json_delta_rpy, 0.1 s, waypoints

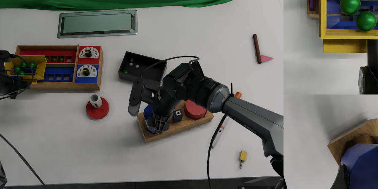R 238 -7 125, 0 24 -97, 97 -23 -6, 64. L 351 410 109, 32 -2 -95, -7 -100 -1, 17. Camera -13 15 858, 39 2 -92, -4 -100 -4

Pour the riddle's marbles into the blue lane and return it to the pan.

{"right": {"position": {"x": 0.3, "y": -0.2, "z": -0.1}, "rotation": {"roll": 0.1, "pitch": -0.1, "yaw": 0.1}, "grip": 0.52}, "left": {"position": {"x": 3.2, "y": -1.3, "z": 4.7}, "rotation": {"roll": -0.4, "pitch": -1.1, "yaw": 0.4}, "grip": 0.02}}
